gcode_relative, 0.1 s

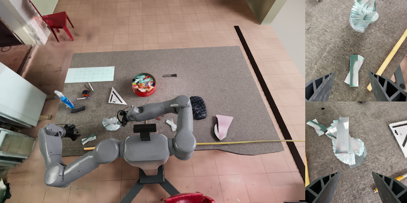R 310 201 182, 23 53 -82, 92 -39 0, 49. L 213 534 181, 28 -32 -90, -77 -63 -1, 50. Camera -194 -40 1360, 49 0 -87, -5 -100 -2

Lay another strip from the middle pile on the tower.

T1 G91 G1 X-0.7 Y-29.4 Z-5.5 A-0.2 B0.1 C-1.1 S49.9
T2 G91 G1 X0.0 Y0.0 Z0.0 A0.0 B0.0 C0.0 S49.9
